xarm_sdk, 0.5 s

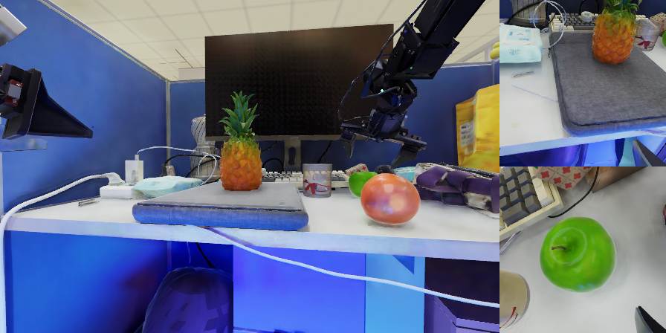R 532 -309 103, 70 -8 -71, -43 -84 -32, 87. L 240 213 127, 89 -40 -21, -38 -92 12, 88. Camera -30 -18 99, 100 1 -2, 1 -100 0
right.set_servo_cartesian([532.0, -309.5, 102.9, -155.5, -38.6, -42.8])
right.set_gripper_position(838)
left.set_servo_cartesian([239.8, 212.9, 127.1, 149.6, -75.8, 7.1])
left.set_gripper_position(850)

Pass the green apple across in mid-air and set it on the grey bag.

right.set_servo_cartesian([537.9, -322.9, 91.1, -156.3, -37.7, -43.2])
right.set_gripper_position(849)
left.set_servo_cartesian([239.9, 212.9, 127.4, 149.6, -75.8, 7.1])
